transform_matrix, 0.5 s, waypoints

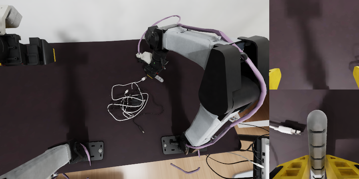R 349 -129 46, -2 -2 -100, 71 -71 0, 18. L 276 278 292, 44 1 -90, 2 -100 0, 94. Camera 58 8 553, 37 -6 -93, -7 -100 3
right matrix: 0.705 0.709 -0.021 0.349 0.709 -0.705 -0.018 -0.129 -0.027 -0.002 -1.000 0.046; gripper: 0.018
left matrix: 0.898 0.019 0.440 0.276 0.017 -1.000 0.007 0.278 0.440 0.001 -0.898 0.292; gripper: 0.094

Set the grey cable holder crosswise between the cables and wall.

right matrix: 0.503 0.864 -0.011 0.372 0.864 -0.503 -0.013 -0.085 -0.017 -0.003 -1.000 0.076; gripper: 0.011
